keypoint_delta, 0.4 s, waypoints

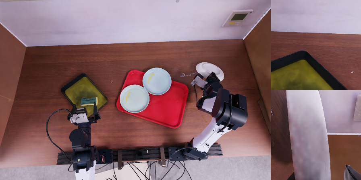R 463 819 420, 39 24 89, 11 -97 22, 34. L -254 725 206, -14 10 99, 99 1 14, 96. Camera 908, 0 93 37, 100 0 0

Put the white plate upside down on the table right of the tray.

R490520488489547477500517504 L500500500
